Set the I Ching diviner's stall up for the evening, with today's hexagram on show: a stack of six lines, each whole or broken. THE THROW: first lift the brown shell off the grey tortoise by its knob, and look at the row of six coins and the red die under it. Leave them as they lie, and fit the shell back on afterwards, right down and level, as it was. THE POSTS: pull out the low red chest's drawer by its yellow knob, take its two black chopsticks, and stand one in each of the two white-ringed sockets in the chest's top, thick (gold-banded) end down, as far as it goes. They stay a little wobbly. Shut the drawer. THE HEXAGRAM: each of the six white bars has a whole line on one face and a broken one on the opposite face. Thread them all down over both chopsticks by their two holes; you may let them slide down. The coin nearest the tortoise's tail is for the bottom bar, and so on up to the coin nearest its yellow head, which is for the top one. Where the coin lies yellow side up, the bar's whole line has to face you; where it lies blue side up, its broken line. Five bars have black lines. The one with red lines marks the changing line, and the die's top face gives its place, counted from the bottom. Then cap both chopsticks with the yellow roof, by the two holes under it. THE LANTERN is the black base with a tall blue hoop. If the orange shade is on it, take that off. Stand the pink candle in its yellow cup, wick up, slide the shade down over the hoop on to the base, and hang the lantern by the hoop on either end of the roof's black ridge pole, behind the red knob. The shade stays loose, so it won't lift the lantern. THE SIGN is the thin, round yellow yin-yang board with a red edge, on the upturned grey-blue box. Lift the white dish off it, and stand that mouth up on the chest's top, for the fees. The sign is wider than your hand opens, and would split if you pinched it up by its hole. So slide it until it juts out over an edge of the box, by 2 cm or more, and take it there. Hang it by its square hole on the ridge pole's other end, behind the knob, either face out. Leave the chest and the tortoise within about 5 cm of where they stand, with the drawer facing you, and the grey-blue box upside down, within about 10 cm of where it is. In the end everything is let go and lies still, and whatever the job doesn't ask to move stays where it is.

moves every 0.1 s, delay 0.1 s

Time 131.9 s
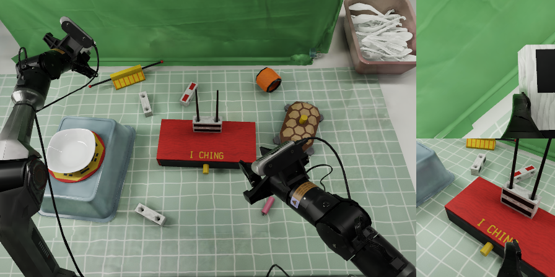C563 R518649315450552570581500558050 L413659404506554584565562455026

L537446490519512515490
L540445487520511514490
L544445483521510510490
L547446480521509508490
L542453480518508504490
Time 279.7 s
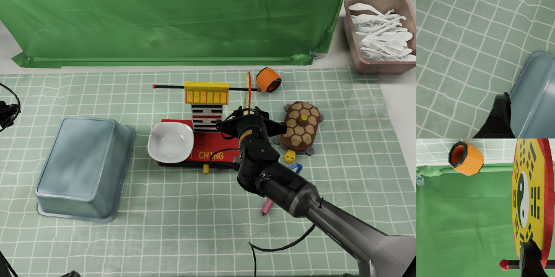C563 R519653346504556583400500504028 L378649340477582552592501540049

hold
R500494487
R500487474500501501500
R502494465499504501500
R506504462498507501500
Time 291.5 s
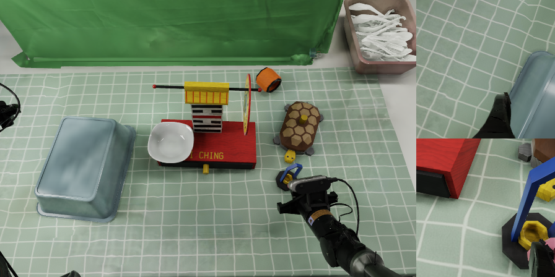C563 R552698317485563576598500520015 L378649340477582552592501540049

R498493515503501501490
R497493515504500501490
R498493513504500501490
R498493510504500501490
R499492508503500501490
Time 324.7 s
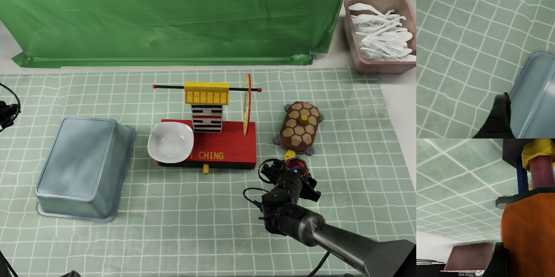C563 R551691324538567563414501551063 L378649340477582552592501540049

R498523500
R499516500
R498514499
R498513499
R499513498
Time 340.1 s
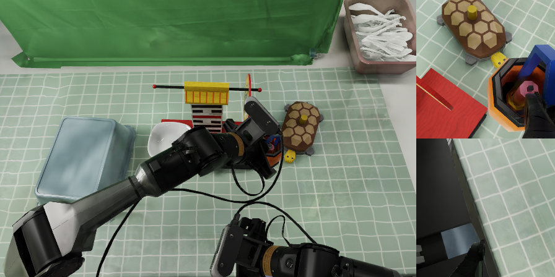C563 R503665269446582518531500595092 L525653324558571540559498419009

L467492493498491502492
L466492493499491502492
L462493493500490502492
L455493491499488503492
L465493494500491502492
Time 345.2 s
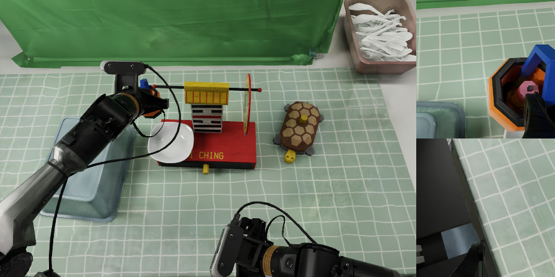C563 R503665269446582518531500595092 L458653359504570571600500494009

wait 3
L502501500
L503501500
L504501500499499500492
L504500500
L505500499
L506502497
L507502497
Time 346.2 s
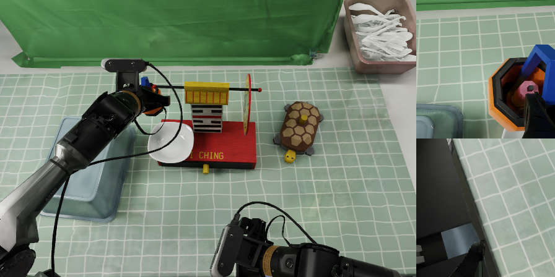C563 R503665269446582518531500595092 L459653359504570571600499495009

L508502497
L509502497
L510502496
L507502496
L507502497
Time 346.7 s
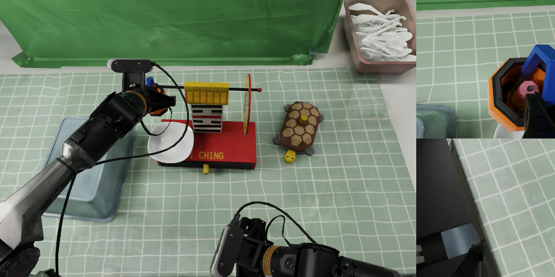C563 R503665269446582518531500595092 L462653359504570571600499495009

L508502497
L507502497
L507501496
L508501496
L507501496
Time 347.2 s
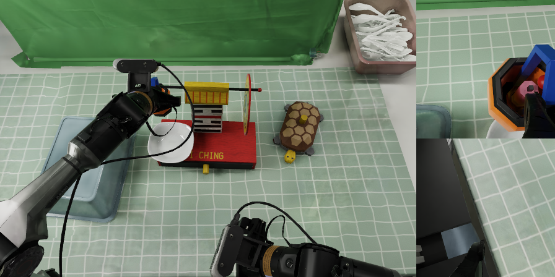C563 R503665269446582518531500595092 L465653359504570571600499495009

L508502497
L508502497
L508502497
L508502496
L508502496
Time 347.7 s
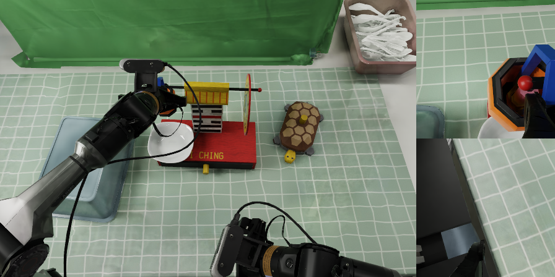C563 R503665269446582518531500595092 L468653359504570571600499495009

L508502496
L508502497
L507503497
L505506497
L504507496
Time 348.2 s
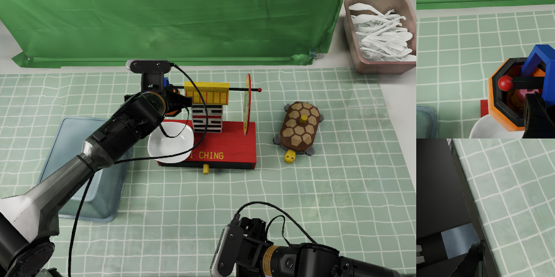C563 R503665269446582518531500595092 L471654359504570571600499495009

L503508496
L503510496
L503509496
L502507497
L502505497
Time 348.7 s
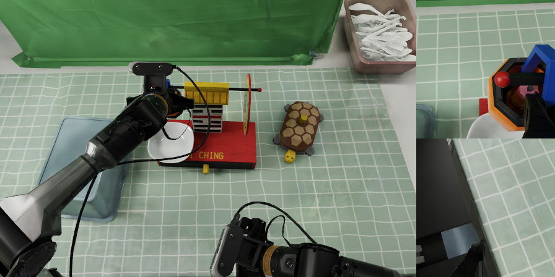C563 R503665269446582518531500595092 L471655359503570571600500496009

L502505497
L502504497
L502505497
L501504497
L501503498
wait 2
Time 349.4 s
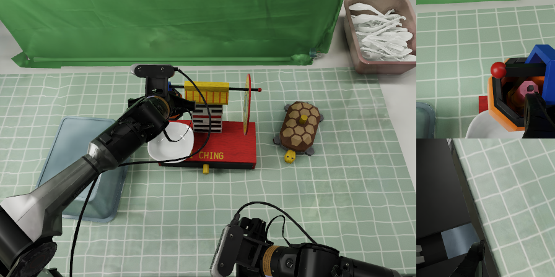C563 R503665269446582518531500595092 L472656358503571571600500495009

hold
hold
L500500500500500500519
L500500500499500500519
L500500500499500500515
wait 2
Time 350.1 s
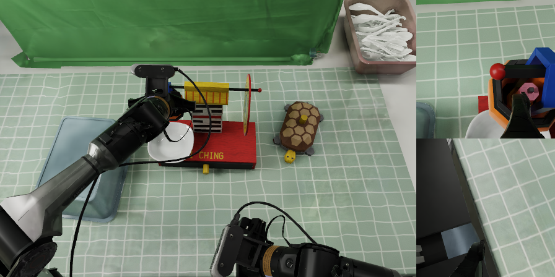C563 R503665269446582518531500595092 L472656358503571571600500495027

hold
hold
hold
hold
hold
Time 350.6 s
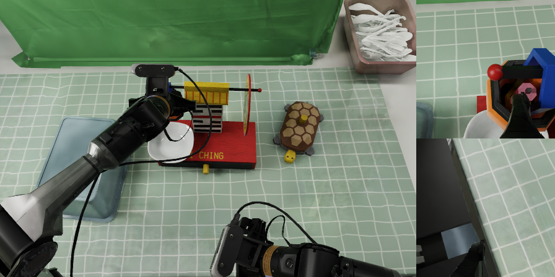C563 R503665269446582518531500595092 L472656358503571570600500495027

hold
L499491490
L498481480
L499472473
L499466469
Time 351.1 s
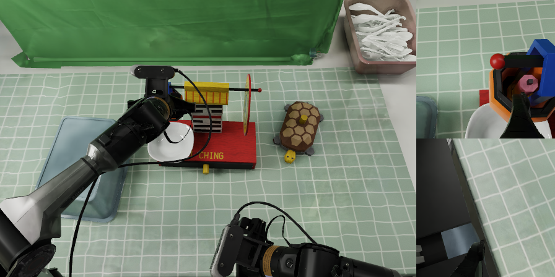C563 R503665269446582518531500595092 L472653354502572569600501496027

L495475471501500499533
L493485475501500499533
L491493479501500499520
L491498483
L492498486
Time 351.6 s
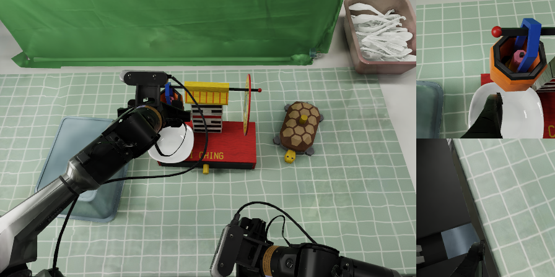C563 R503665269446582518531500595092 L470647345503572569600501495059

L493497488
L494497489
L494497490
L494497490
L495497492
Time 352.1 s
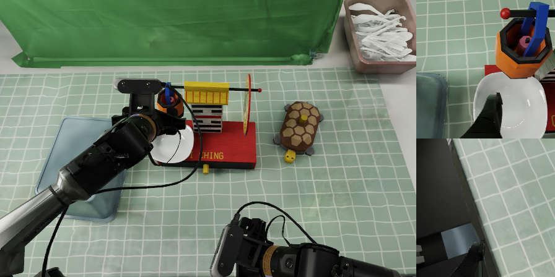C563 R503665269446582518531500595092 L468647341503572569600500495059

L496497494
L497497496
L497497497
L498497497
L498497497
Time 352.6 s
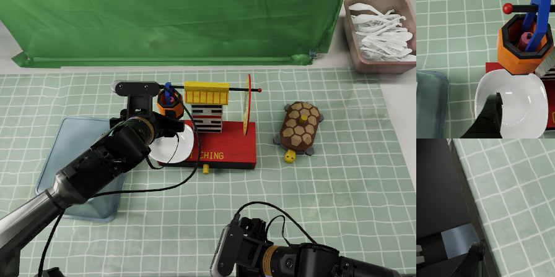C563 R503665269446582518531500595092 L467647340503572570600500495059

L498498498
hold
hold
hold
hold
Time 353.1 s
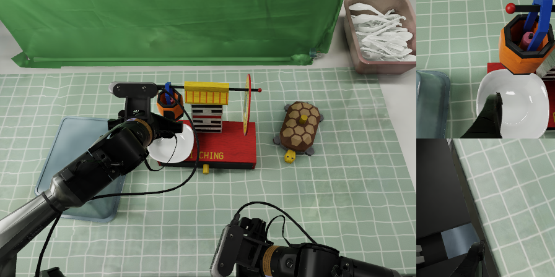C563 R503665269446582518531500595092 L467647340503571570600500496059

hold
hold
hold
hold
hold
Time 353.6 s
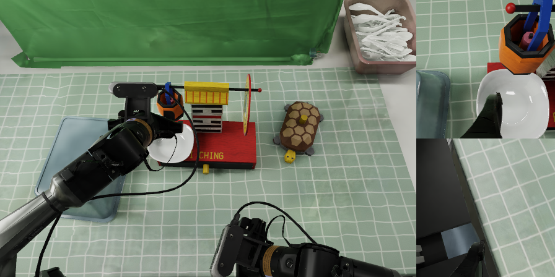C563 R503665269446582518531500595092 L467647340503571570600500496059

hold
hold
hold
hold
hold
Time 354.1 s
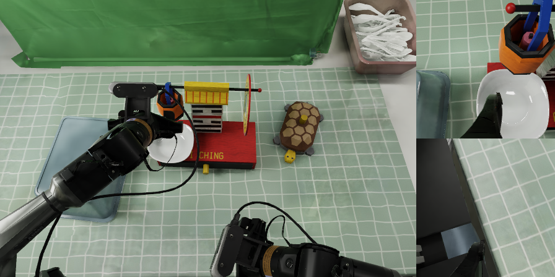C563 R503665269446582518531500595092 L467647340503571570600500496059

done
